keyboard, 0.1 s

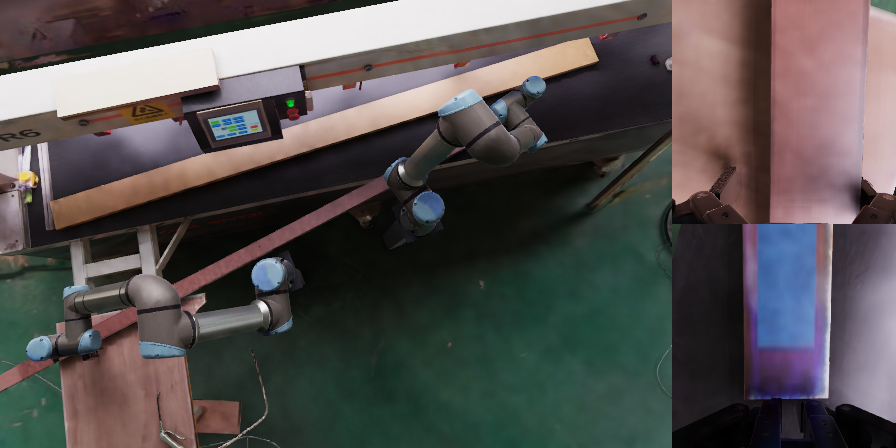R 691 1702 697, 0 100 0, -47 0 88, 14. L -926 1690 -185, 0 100 0, -47 0 88, 88. Camera 1701, 0 99 15, 100 0 0

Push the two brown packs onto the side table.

R> a6 s1 x1 L> s1 x1
